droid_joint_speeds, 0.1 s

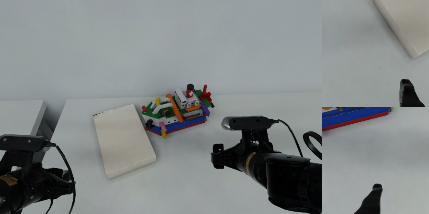R joints 48 83 -41 -58 35 90, 296 -136 145, 66 0 -75, 1 -100 1, 80. L joints -1 52 -30 -10 35 12, 227 264 175, 60 -9 -79, -14 -99 0, 26. Camera 37 36 585, 68 1 -73, -1 -100 -3

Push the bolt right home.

[-0.38, -0.58, 0.31, 0.49, -0.09, -0.86, 0.19, 0.00, 0.00, 0.00, 0.00, 0.00, 0.00, 0.72]
